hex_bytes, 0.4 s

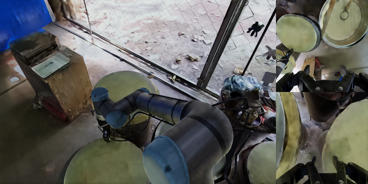R -160 871 442, 1 99 -13, 7 -14 -99, 53. L -323 469 49, -29 87 40, -82 -1 -57, 88. Camera 895, 0 75 66, 100 0 0

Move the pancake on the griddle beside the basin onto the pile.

8017FF827800800800669800800800800800800002
